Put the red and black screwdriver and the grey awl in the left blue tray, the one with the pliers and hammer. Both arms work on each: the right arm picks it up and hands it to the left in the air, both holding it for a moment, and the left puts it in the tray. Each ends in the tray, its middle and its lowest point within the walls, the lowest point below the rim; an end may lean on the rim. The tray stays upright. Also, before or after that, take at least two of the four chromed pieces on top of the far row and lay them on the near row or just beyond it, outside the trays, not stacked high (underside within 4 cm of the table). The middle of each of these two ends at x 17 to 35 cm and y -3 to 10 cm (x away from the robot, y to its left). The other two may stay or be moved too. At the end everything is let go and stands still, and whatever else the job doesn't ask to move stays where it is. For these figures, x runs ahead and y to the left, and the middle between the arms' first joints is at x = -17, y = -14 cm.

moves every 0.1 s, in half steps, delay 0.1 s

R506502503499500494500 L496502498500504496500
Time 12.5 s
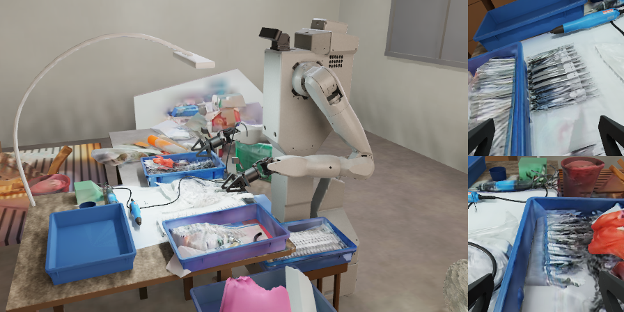C520 R443681767412535466464501593089e593674818 L485682655412536468478529593090e638672695

R513500507497500490500 L490506501499508492500
R527500511496502478492 L477510496497516486500
R536498516495502468492 L467510493494520483500
R544500517492502465489e510496497 L461512488494524479500
R546500517492502463494e506498501 L461510488494526479500
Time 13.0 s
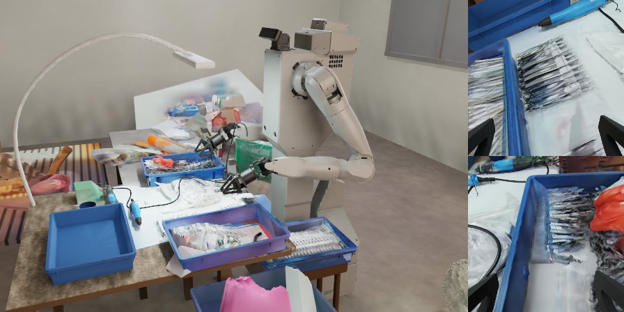C520 R447683769419547466465508593081e594674817 L482685655413543476489532594090e636672687

R547502521494500462491 L461510488493528477500
R545500521492500465494 L460512486491526477500
R542498520492502465490 L458510486491526477500
R554504520493498456493e416454726 L460510484491526477500
R568510531496498444490e404440734 L460510482491526477500
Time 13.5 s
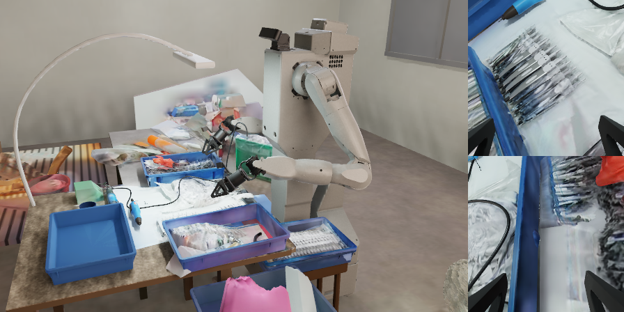C520 R457684772435566462472525592064e592673826 L473689654421562496522535591090e623669659

R580512534495498434494e398430728 L459508478492524479500
R592516534492500430491e416432692 L459508478492524479500
R602518535492504428494e439436657 L460506480492526479500
R612524534493516434493e479438621 L459506478491526477500
R620526531494528442500e500428617 L457506476491524477500
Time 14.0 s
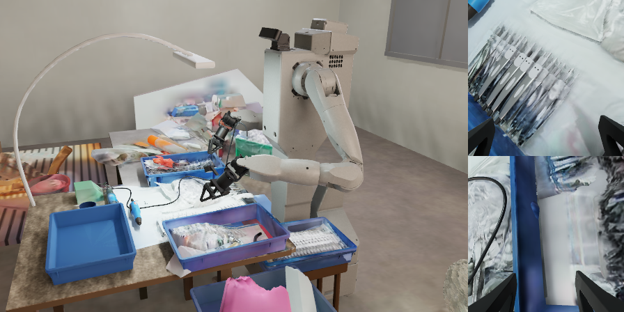C520 R464686776451577460482536591049e583666850 L465694653436576511550531581090e607662638

R624528527495540452493e490396650 L453506475491526477500
R617530522496544464495e457364680 L451506475491528475500e404462450
R613532520499550470494e424346687 L449506475491530473500e397462455
R615534524499558472500e395336684 L447506474489532473500e391460461
R617542524499564470495e368334673 L445506474489534471500e384458466
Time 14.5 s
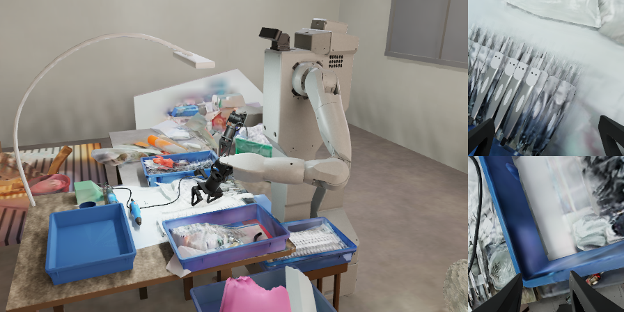C520 R478689779460584464508542590039e579653871 L458697651454587518570523568090e591654627

R624550527499572470500e338334658 L443508474489536469500e378458473
R616564528499576468500e329356631 L443508472491536469500e375458481
R604570531501578470500e334382602 L443506474491534471500e378462489
R588568535503572472500e354406578 L449500477491528475500e395468495
R569564539505566475500e373430554 L454498485494524479500e410474502
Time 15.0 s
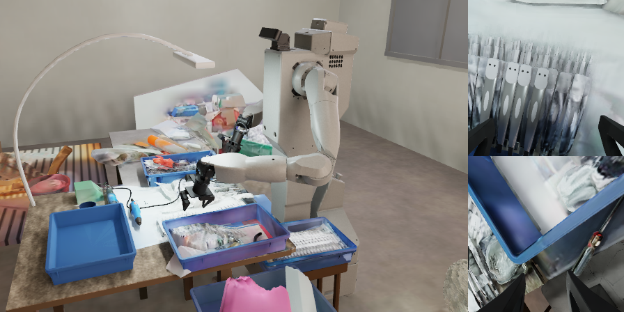C520 R490695777462587470535544583035e565639886 L452701647475594521586511550090e574648623

R546554539508556481500e399454533 L459494488495518487500e428480504
R528544531507542487500e429474516 L467492493495510492500
R506526517504526496500e458492505 L480496498497506494500
R492510501500514500500 L486504502499508492500
R495502494498506500500 L490504499497504494500
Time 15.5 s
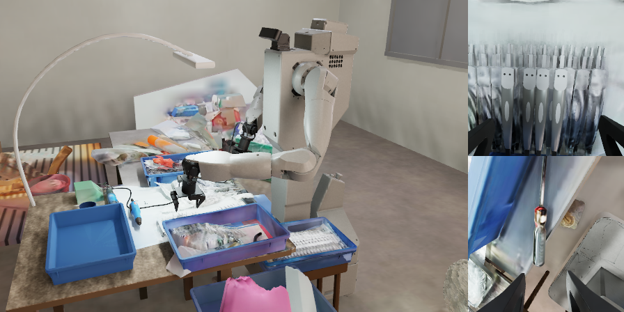C520 R498705783464592485564536568035e550632892 L445701645488597521592503538090e560644623

R501506494498508498500e484504498 L490502503498504496500
R506510495498510496500e481504496 L488500501498506496500
R496504496500508500500 L486498502500506496500
R488496499500506504500 L490498501
R496496496 L496500502
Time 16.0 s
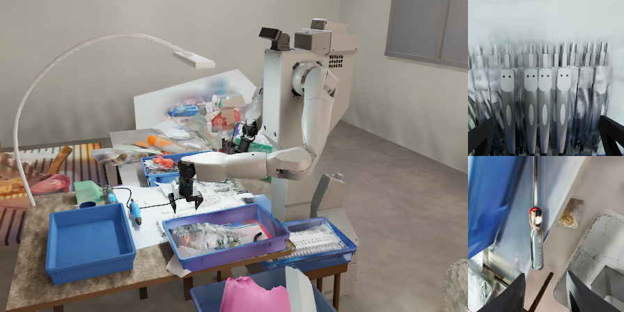C520 R499707782465593487568535564035e548633891 L444702644492598520594500534090e556644624

R502498496
R502498496
R502498496 L498500504
hold
hold
hold
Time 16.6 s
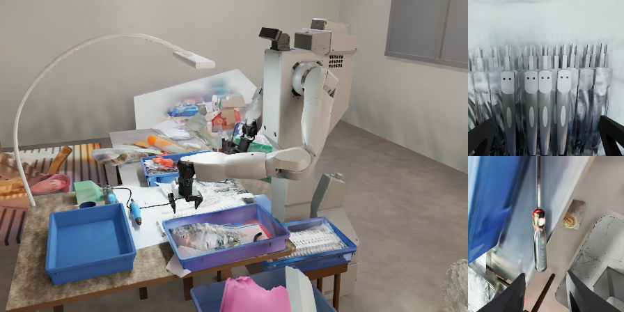C520 R498707782464593487569535563035e548634890 L444702645493598521594500534090e555644624

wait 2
R498506496 L498508500
R495514492500498500500 L496514500
R492530485500496500495 L492530501
R486540479500496500495e484528480 L488540501
R484542478e478526480 L488542503
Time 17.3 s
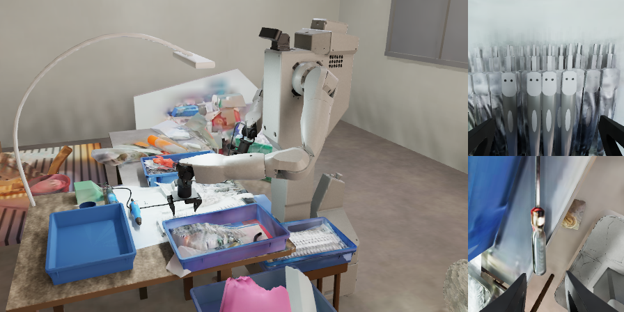C520 R498711780465593487568535564031e548637889 L442706644493598520594500534090e554645626

R476534480 L490538503
R477522488 L492524503
R489516493 L496516500
R496508496498498500470e478494502 L498510500500502500460
R498506498500498500470e472490505 L500508498498502500460
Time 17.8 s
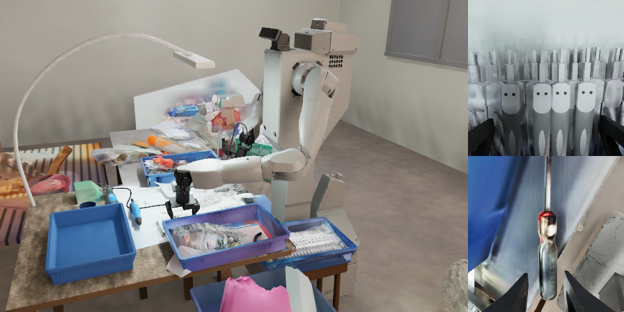C520 R495718777465593487568535564023e546642885 L440712645493598520594499534082e552646629

R500500500500500500485 L500500500500500500460
R500500500500500500487 L500500500500500500460
R510498497500498500487 L500500500500500500460
R510494495498498498487 L500500500500500500460
R502494500
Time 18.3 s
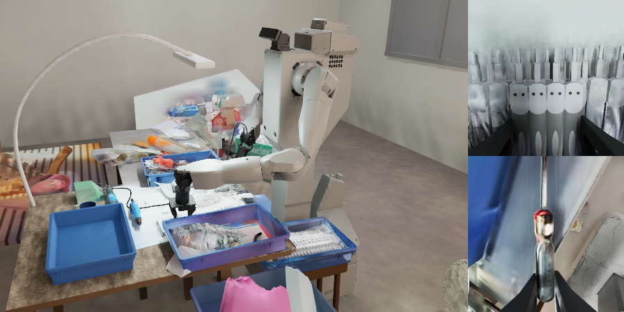C520 R496718777464593487568535564014e545641885 L440712644493598520594500533055e552646629

hold
hold
hold
hold
hold
hold
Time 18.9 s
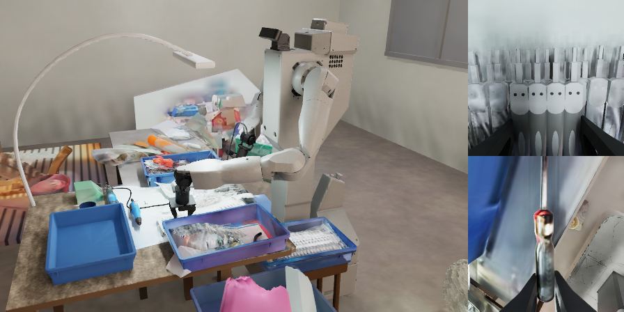C520 R496717777465593487568535564014e546641885 L440712644493598520594500533055e552646629

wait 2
R502494502 L500498502
R508486501 L502494504
R519466506 L505482510
R525452509e480464522 L507474511
R517466510e478470518 L503480510
R509470509 L504486502
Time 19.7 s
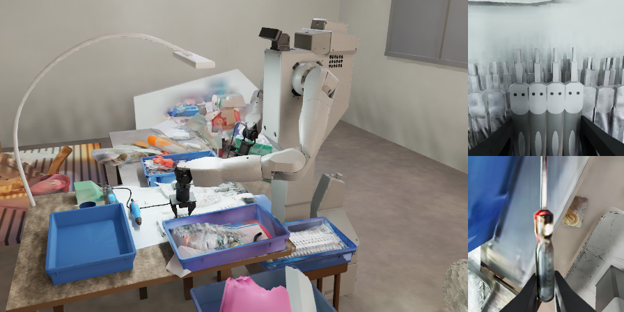C520 R500710778465593486568536564014e544636888 L441710647493598520595500532055e552646628

R505466506 L504486502
R506460501 L504486502
R502466504e455470511 L502486504
R499474506e453472509 L502488504
R490482503 L502492500
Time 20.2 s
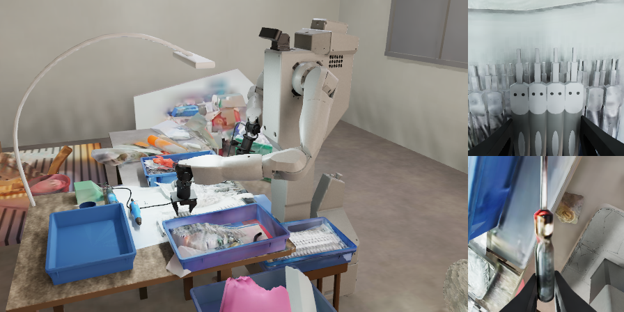C520 R503704779466593486569534564014e539631891 L441708648493598520595500533055e553646628

R486484500 L502494498
R496488500 L502494498
R498484500 L500492500
R500484500e466484502 L500492500
R494482501e462482500 L500492500
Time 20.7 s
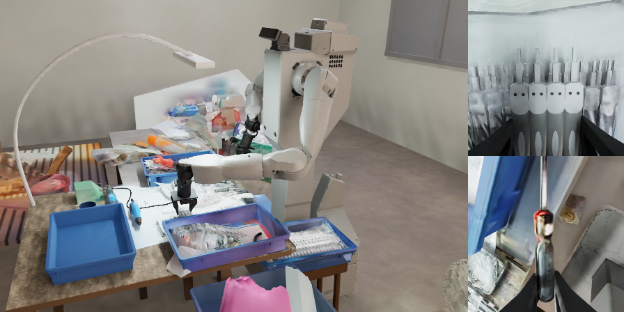C520 R503700779466593486568535564014e534628892 L442707649494598520595500533055e553646627

R488484499 L502494500
R484488500 L502496498
R496498500 L502496498
L500496498
L500496498
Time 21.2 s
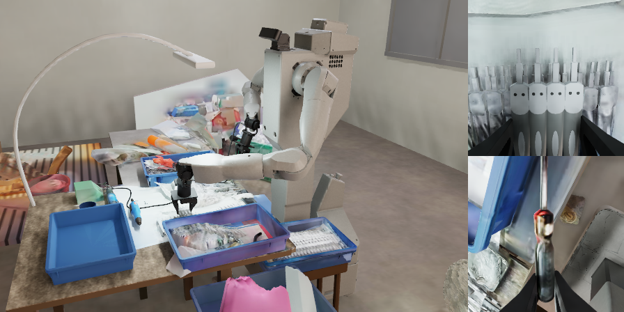C520 R502697779465593486568535564014e530625893 L442706649493598520595500533055e553645627

L500496498
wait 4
R493494495500496502490 L509500505
R489488491498492502490 L517500508500498500490
R476472480494482505490 L538502516500496500490
R467460473491474507490 L554506520500494500490
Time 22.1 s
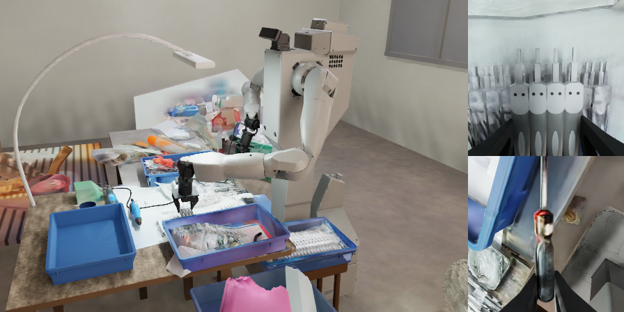C520 R502697779465593486566535566014e529625893 L443705650493598520594500533055e554645626

R458458468491468507490 L567510525500494500490
R458464466491468507490 L569510527500492500490
R455474459491468507490 L569508527500492498490
R455484453491468507490 L569506527500494498490
R450490451491470507490 L567506527500494500490
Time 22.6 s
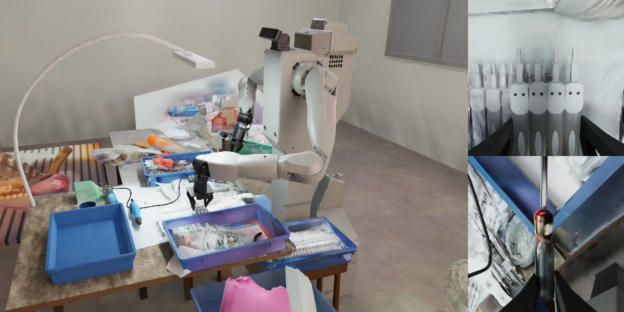C520 R492688769467588466541546579014e522620893 L459705657492598519592500540055e569647622

R450488445489470507490 L569506527500492500490
R452486445489468507490 L571508529500492500490
R452486445489470507490 L572508530500494500490
R450488445489470507490 L571508529500494500490e563512505
R452488443487470507490 L569508529500494498490e563514509
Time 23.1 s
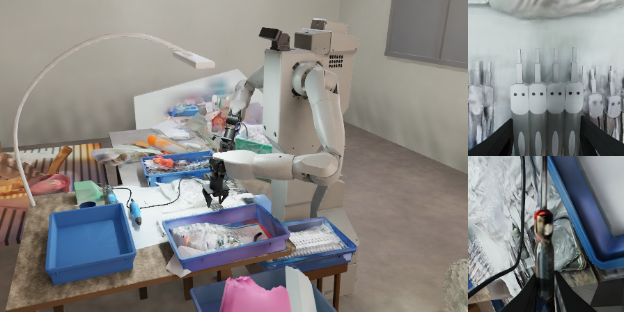C520 R480685757473583450514555583014e518625888 L475705664490598519589500546055e584648620

R452486445489470507490 L567518529500494498490
R452486445489468507490 L564526531
R452486443489468507490 L551532521
R454488443489468507490 L538532514
R465490437489468507490 L519524506e524518520
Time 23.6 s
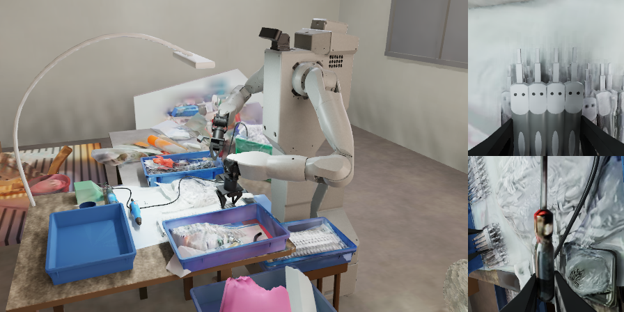C520 R469683744485576436488563577014e511633880 L489710670490598518587499549055e596650622

R473492433489470507490e482556444 L509514505e516518520
R484494427489470507490e485560437 L502510504500500502515
R494498422487468505490 L505510512504500500515
R500502424488466505490 L503504506502500500513
R490496425489468507490 L500500502
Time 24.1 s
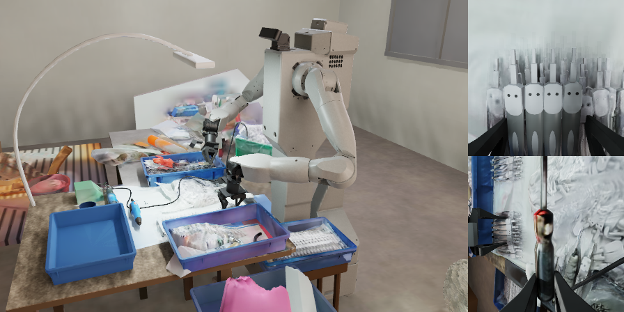C520 R466683728502569428463568564014e505644867 L491712669490598518587500550067e599652624

R486492425487470507490 L496482500498504502500e503508508
R490494425487468507490e445508438 L492468497496508504500e502504504
R492498424489468507490e435496439 L483456496493516513500
R490496423489466509490e430492431 L483456496492524517500
R477490420489466511490e429492423 L478450486488530519495
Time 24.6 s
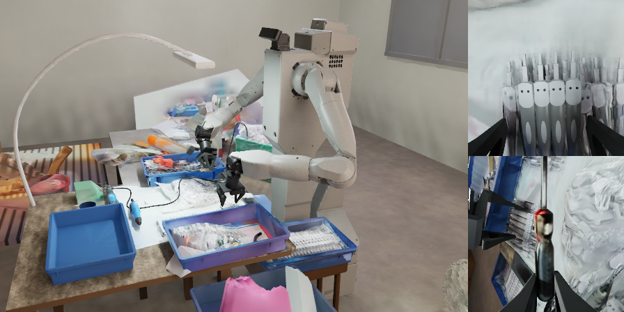C520 R466684713518563424446571546014e497649855 L490707669487598517589504545068e599652625

R479486418489466511490 L471450473484530522495
R483486419489466509490 L469448473482530524493e500478480
R487492421489468507490e429472421 L472450479484532524500e504478481
R492496424489468507490e423458422 L476454484486532522495
R487494421489466509490e420450414 L478456484486532520500
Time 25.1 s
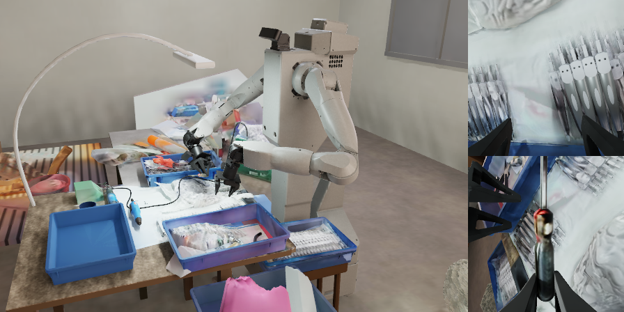C520 R464685694537557427431570519014e481646835 L482693664471595510595528515059e599645618

R477490416487464513490e421446398 L476454480484530522495
R476484406485462514490e423442386 L470450479484530524500
R484484405485460512490e431444379 L468452483484530522495
R484486407487462511490e440446376 L466454488484532522500
R486488427491472509490e457456400 L461454494484532524500
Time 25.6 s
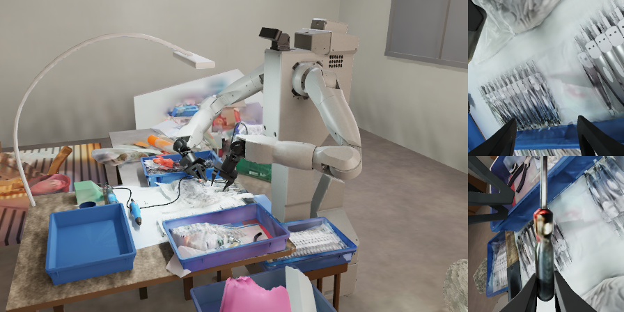C520 R462686680553553434425566493014e468636818 L476682661456589508588545484052e600638613

R488484447493484507490 L466462498486528520500
R495482472494492503490 L476476501491518513500
R495498490 L480480502495514511494
R498506500 L480482502493516511494
Re490482497 L482482500493514509500
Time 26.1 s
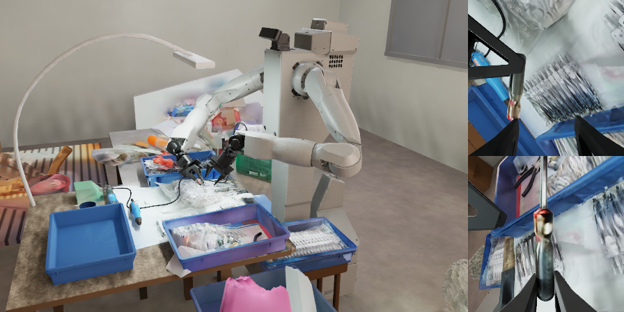C520 R460683671558553437424562482014e462630805 L469674660445583510576554464047e598635611

Re488478497 L484484498495512509500
R496496498 L486488500497510506500
R491486493 L490490499497508506500
L488490501497508506500
R504506502 L488490499495508507500
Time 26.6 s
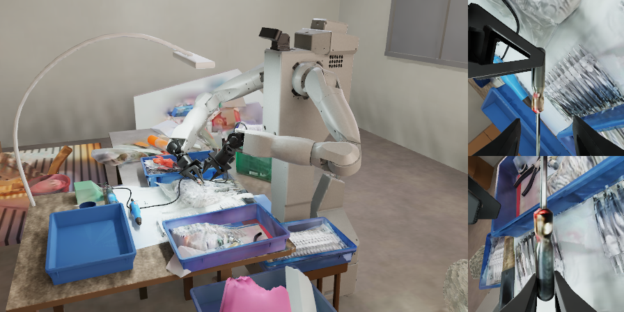C520 R460683671558552437424562481014e461629805 L466670661441580512569557455045e597634610

R504506502 L488490501496508504500
L494496501
Re494488499
Re494488499
R496496500
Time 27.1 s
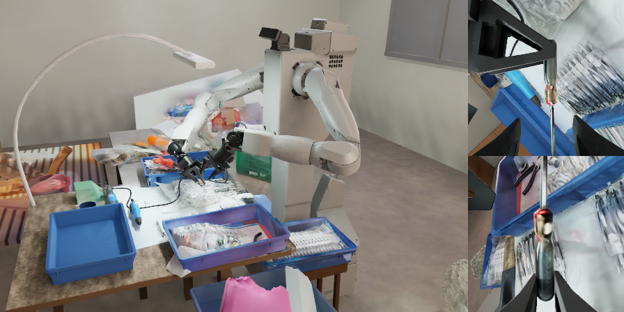C520 R461685671559552438424563482014e461628805 L464668661439579513565558451045e596633609

R498496498
hold
R502504502
hold
L496506500
L490512501502498502500
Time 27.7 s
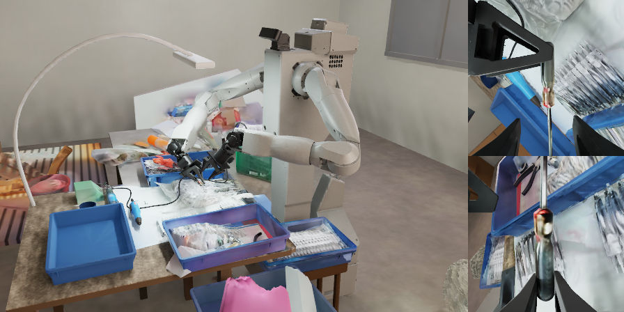C520 R461684671558552438424563481014e460627805 L464669661440579513565558451045e596634610

L482524502504496502490
L478530504504496502490
L483528510504498500495
L485522508
L486516503502498502500
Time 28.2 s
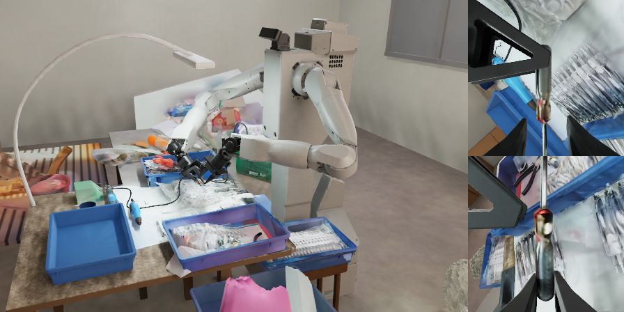C520 R461684671558552438424563481014e460627805 L461675661439578514566559453035e595637612

L486512502
L488512505
L490512505
L490508505
L490506503
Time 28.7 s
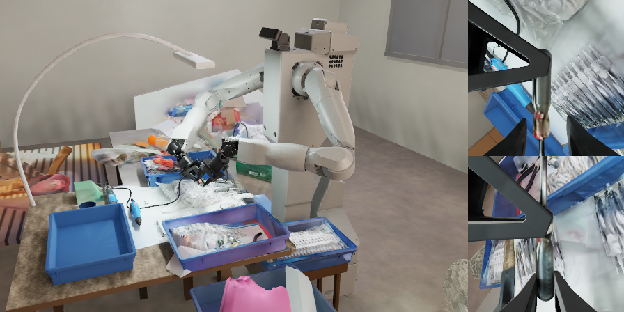C520 R461684671558552438424563481014e460627805 L459678661439578513566560454035e593640613

L490504503502498502465
L492504503502498500465
L496502502500500500480
L500502500500500500487
L500502500500500500487
